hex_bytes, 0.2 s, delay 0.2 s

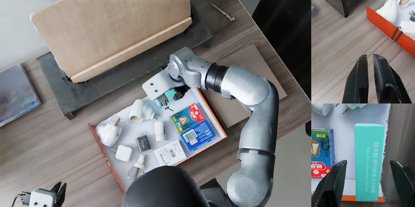R 41 911 272, -14 99 -9, -51 1 86, 53. L -227 861 10, 22 58 79, 97 -2 -26, 7. Camera 975, 0 97 25, 100 0 0

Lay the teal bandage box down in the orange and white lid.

8027FE8057F080C7F57A5800800800800800800EB9
